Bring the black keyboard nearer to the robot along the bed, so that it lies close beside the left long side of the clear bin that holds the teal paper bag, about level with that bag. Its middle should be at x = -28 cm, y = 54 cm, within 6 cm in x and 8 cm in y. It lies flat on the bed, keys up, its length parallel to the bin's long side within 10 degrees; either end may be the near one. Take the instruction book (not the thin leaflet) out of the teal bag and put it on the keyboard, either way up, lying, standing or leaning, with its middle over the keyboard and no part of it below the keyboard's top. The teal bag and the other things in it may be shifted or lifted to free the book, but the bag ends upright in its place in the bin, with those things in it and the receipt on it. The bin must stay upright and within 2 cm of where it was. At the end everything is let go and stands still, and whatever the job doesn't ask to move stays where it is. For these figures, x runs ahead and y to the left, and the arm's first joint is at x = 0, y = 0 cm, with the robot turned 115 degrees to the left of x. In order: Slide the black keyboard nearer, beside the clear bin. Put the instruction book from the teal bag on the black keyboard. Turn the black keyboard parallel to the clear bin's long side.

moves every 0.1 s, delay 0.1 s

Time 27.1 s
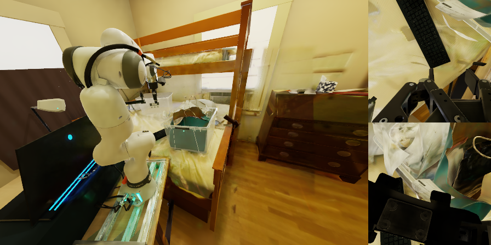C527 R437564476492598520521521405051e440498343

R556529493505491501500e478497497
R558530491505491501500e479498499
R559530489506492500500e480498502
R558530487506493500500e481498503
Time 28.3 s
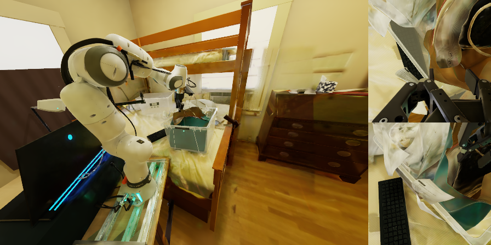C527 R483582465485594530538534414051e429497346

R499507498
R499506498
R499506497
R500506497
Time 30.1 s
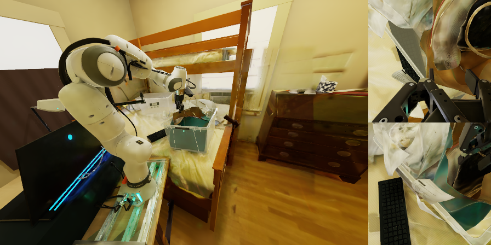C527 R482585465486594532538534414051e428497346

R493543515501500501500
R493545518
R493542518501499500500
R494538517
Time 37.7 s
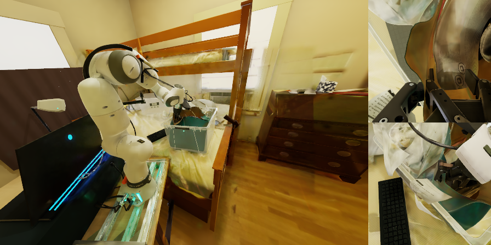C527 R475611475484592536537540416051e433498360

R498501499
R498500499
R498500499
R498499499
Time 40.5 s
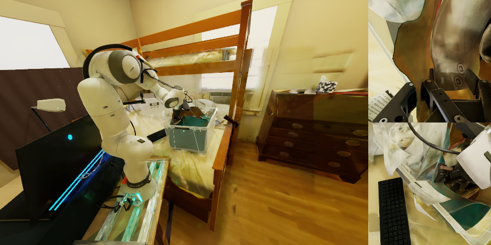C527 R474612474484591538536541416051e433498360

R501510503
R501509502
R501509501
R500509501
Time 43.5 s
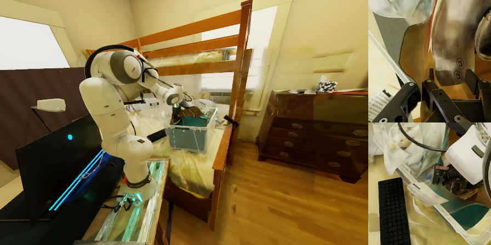C527 R473612473483595527538532413051e434498361

R493495495507501507500
R494494495506501505500
R496493495504501503500
R497492495
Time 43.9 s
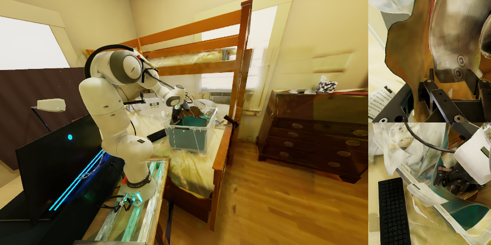C527 R471612473477592532535539415051e434498361

R496492495
R497493495
R497493495
R497493496
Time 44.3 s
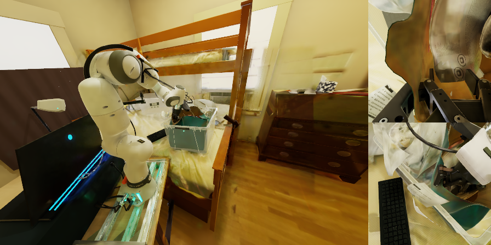C527 R471612473477591533534540415051e434498360

R498494497
R499496498
R500498500
hold
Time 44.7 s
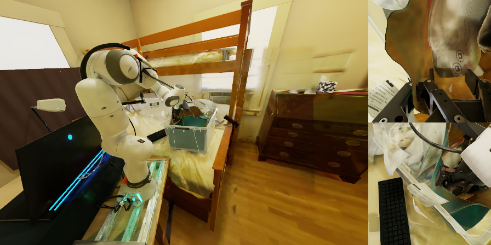C527 R470611471477591534534541415051e433498358

hold
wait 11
R500502501499500500505
R499504501498500500505
R498506501497500499509
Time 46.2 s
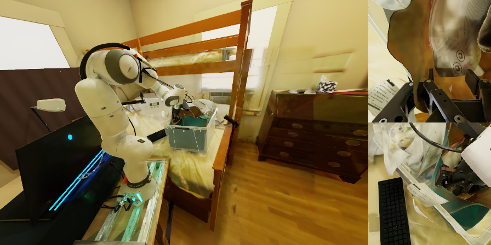C527 R470610472477591534534541415054e433498358

R498507501496500499505
R498506501496500499500
R497506501496500500500
R496506501497500500500
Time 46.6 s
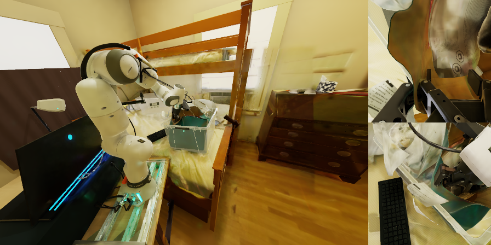C527 R471611471477592533535540415059e433498358

R496506501
R497506501
R497506501
R497506501
R497506501
R497505502497500498496
R498504504497500497500
R498504503497500498500
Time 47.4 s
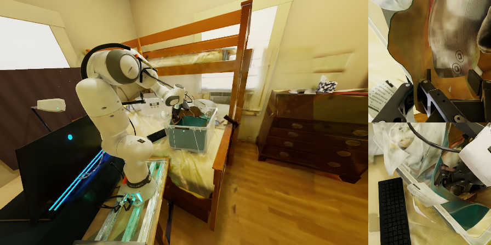C527 R470611472477592533535539415057e433498358

R500504502498500498500
R501504501498500498500
R501503500498501498500
R501503500498501498500
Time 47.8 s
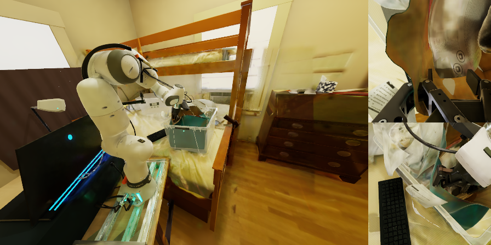C527 R470611472477592532535539415055e433498359

R501503500498500498500
R501503500
R501503500
R502502500
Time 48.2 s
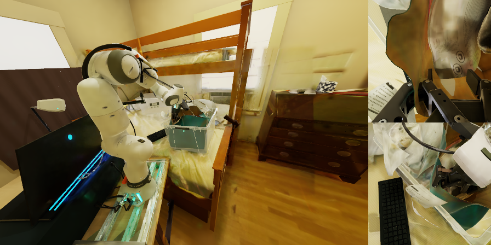C527 R470611472478593531535537414055e433498359

R502502500
hold
hold
hold
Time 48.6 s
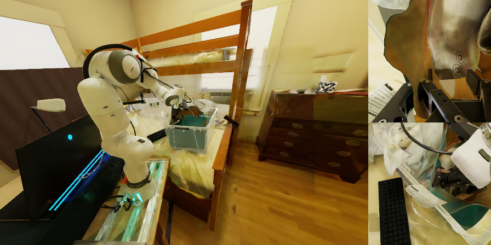C527 R470612472479593530536536414055e433498360

hold
hold
hold
hold
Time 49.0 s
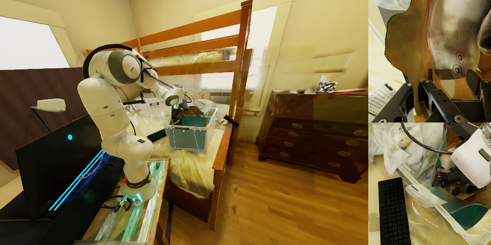C527 R470612473479593531536536414055e433498360

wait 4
R500500501
R501500502
R501500503499500499500
R501500504
R500502505
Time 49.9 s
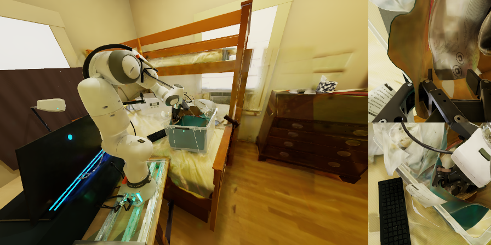C527 R470612473479593530536536414055e433498360

R499505505
R499508505
R498510504
R497513504
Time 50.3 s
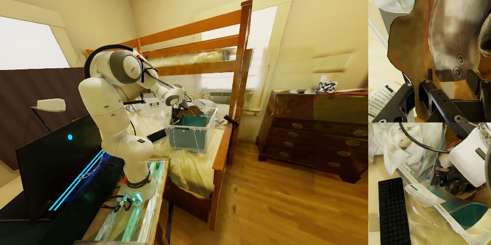C527 R471612474480593531536536414055e433498361

R496515504
R495512503
R494509502
R493508501
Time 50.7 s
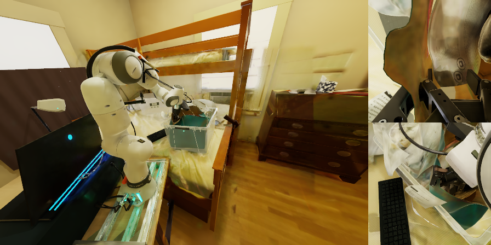C527 R471614475481593531536536414055e434499362

R493508501
R493508501
R493508501
R494508501
R494508501
R497506499
R500505497
R503504494499500500500
R506503492
R508502490
R510500488498500499500
R508500489
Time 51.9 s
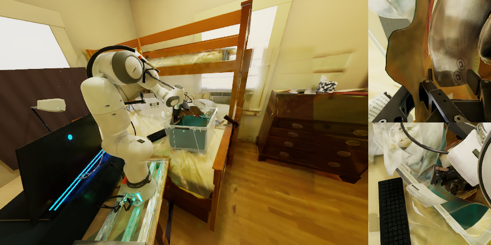C527 R473614474482593531536535414055e434499362

R507499489
R506499488498499499500
R506498488
R506498487
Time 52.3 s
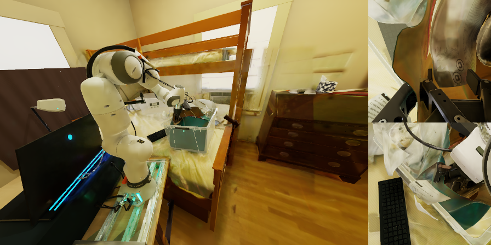C527 R475614473483594530537534413055e434499362

R506497487
R505497486498500500500
R504497487
R504497487
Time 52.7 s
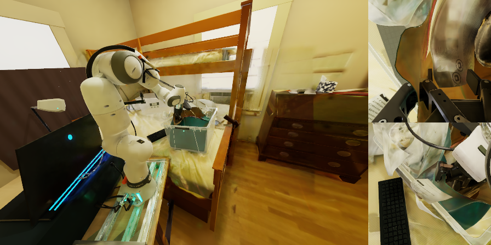C527 R477613473484594530538533414055e434499362

R503497487
R503497488
R502497488
R502497488
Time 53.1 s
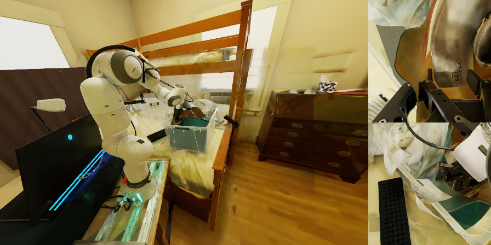C527 R477613472485594529538533414055e434499362

R501498489
R500499491
R498500494
R497500497
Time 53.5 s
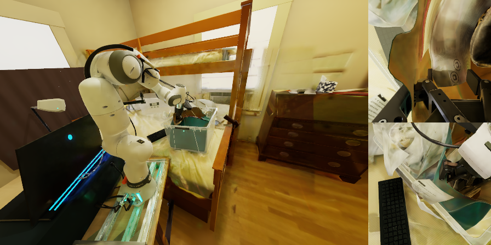C527 R478612470484595528537532413055e434498360

R497500499
R498500500
hold
hold
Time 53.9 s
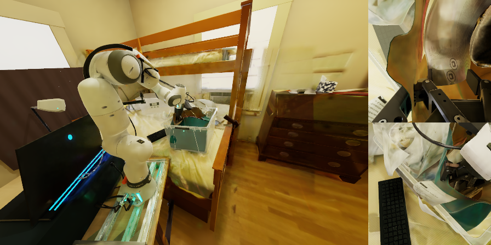C527 R478613469484595528537532413055e434498360

hold
R499500501
R499500501
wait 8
R499498504499499499489
R498497506498499499489
R497498507498500498486
R498499508498500498494
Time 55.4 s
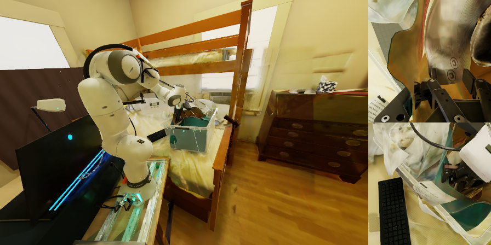C527 R477613469484595527538531413043e434498360

R501500508499500497500
R504502508500501496500
R508501509502501495500
R511501511503501493500
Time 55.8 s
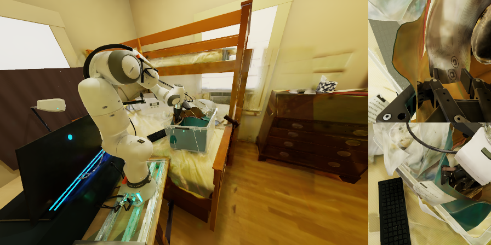C527 R476613469486596526539529413038e434498360

R513502510503501492500
R513503509503501492500
R512503509503501492500
R512503509504501492500
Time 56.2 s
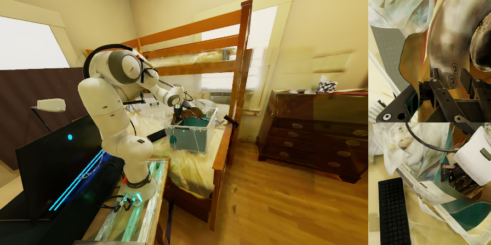C527 R479613471492596528541529413038e434498360

R512502509504501492500
R512502509504501493500
R510502508503501495500
R507502506502501496500
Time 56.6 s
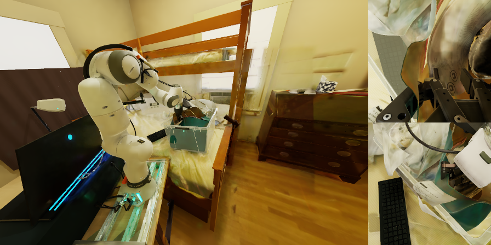C527 R482613472497595531543529414038e433498360

R505502506501501497500
R505502505501501497500
R504502506
R504502506
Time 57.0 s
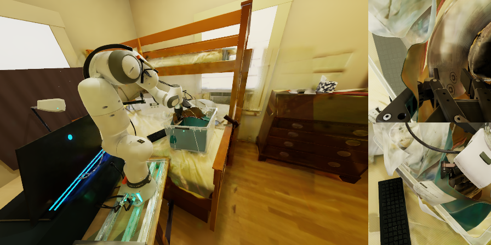C527 R482613472499595531543529414038e433498360

R503503504
R503503503
R503503501
R503502500
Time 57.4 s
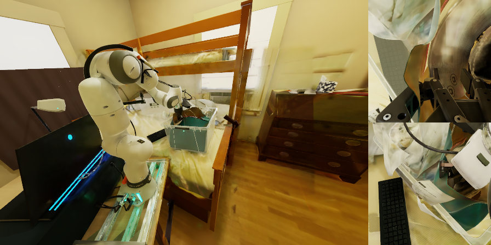C527 R483613473500595532543529414038e434498361

R502502500
R502501500
hold
hold
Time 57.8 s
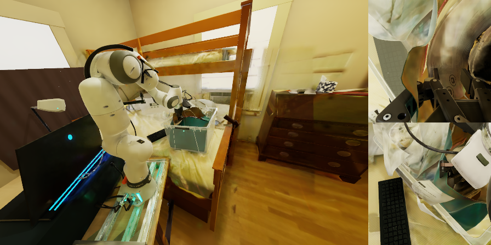C527 R483613473501595532543529414038e434498361

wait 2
R498495499500500504509
R495489498500500508509
R492490499501500511511
R489491502502499513500
R489492502502498511500
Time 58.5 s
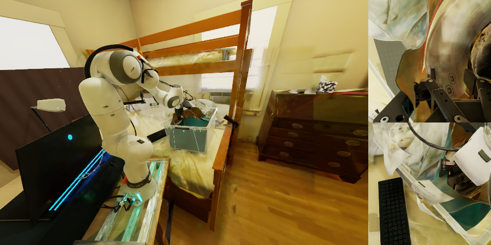C527 R483613473497595532540530413049e434498361

R488494504503497511500
R487496505503497512500
R489496505503496511500
R492495505503496508500
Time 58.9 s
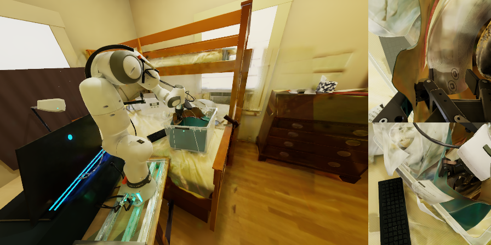C527 R481613472489594533536535414052e434498361

R493493505502497505500
R493493504502497504500
R493493504502497504500
R493493504502497504500
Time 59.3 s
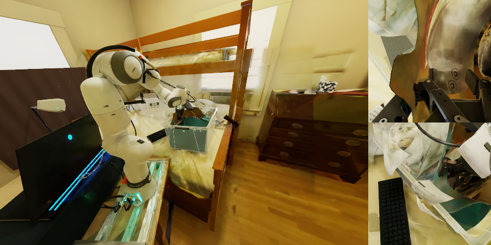C527 R481613473486593534536536414052e435499362

R494494504502497503500
R496495503501498502500
R497497501
R498499500
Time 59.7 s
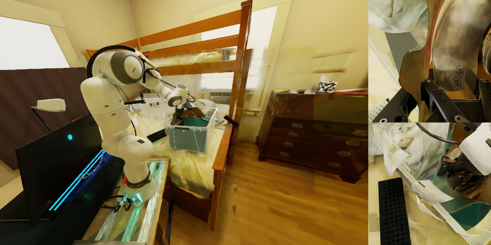C527 R479612474483592535536539415052e435499362

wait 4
R500500501
R500501503
R500504504
R499506505
R500507505
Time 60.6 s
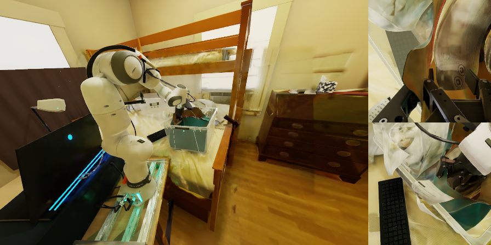C527 R479612474482592535537539415052e435499362

R501508506499500499500
R502509506
R502508506
R503506506
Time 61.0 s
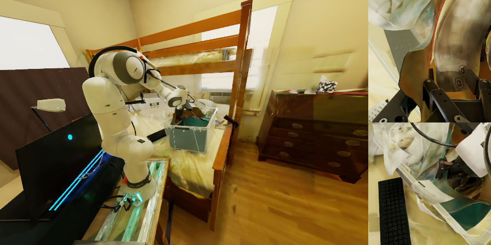C527 R478614474481592533537538415052e435499364

R503503505
R503501505
R503501505
R503501505
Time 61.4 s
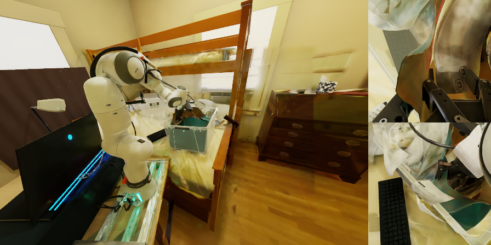C527 R478615475481593533537538415052e436499365

R503501504
R502501503
R501501502
hold
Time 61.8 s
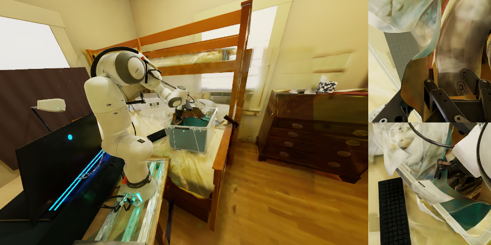C527 R478615476483593534537538415052e436499365

hold
hold
hold
R501504496496500498500
R502507493492500496500
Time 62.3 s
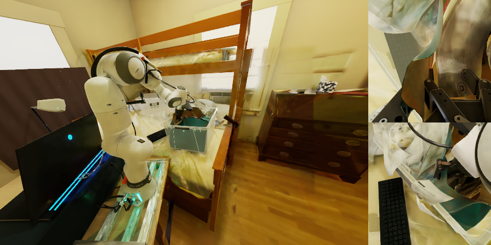C527 R479615476483593534537538415052e436499365

R505508490489501494500
R507507487487501493500
R508506486485501493500
R507505484484501493500
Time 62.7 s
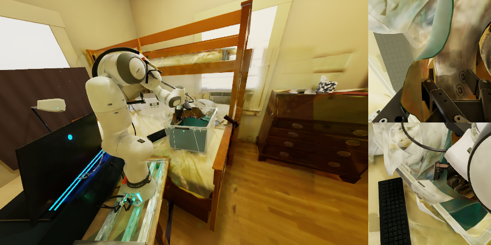C527 R479617474489596526540528413052e436500366

R507504485484502494500
R506503486484502494500
R505504488486502495500
R504506490489502496500
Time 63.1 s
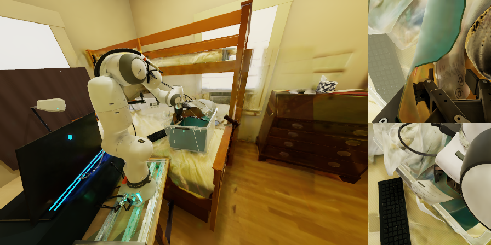C527 R481619471495599513542514410052e437500368

R503507491491502497500
R503507491492502498500
R502504492494502498500
R502501493495502499500
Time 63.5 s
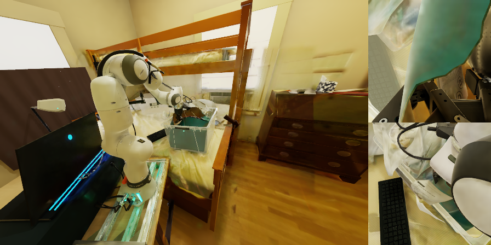C527 R481621470498600507542507409052e437501371

R501499493496501499500
R501498493496501499500
R501498493496501499500
R501498493496501499500
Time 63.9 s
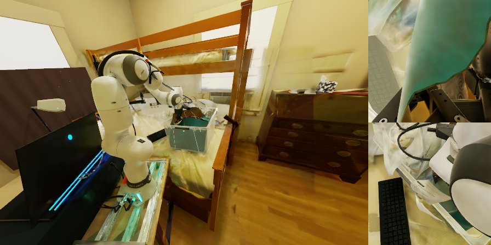C527 R482621470498600506541506409052e437501371

R501498495497501499500
R501499496
R501499497
R501500498
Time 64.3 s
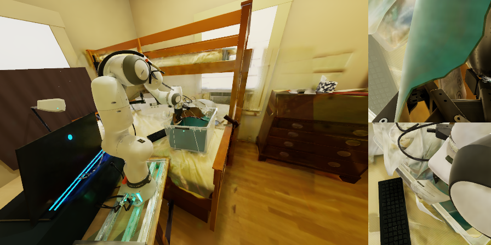C527 R482621469499600503541504409052e437501371

hold
hold
hold
R501500499500500500460
R501500499500500500460
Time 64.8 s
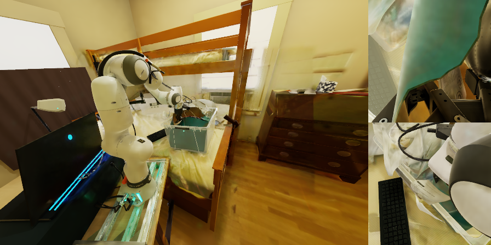C527 R482621469499600503541503409050e437501371

R500500499500500500460
R499500500500500500462
R497502502501500501471
R496503503501500501481
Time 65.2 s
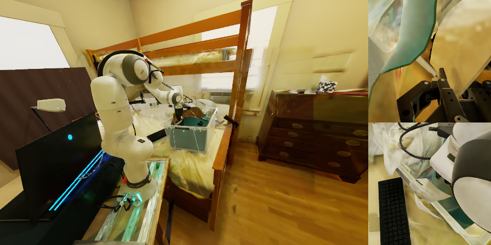C527 R483620468499600502540502408019e437501371

R496503503501499501482
R496503503501499501483
R496503503501499501483
R496503503
R496503503
R496503503
R496503503
R499495500496495498490
R503487497490491495490
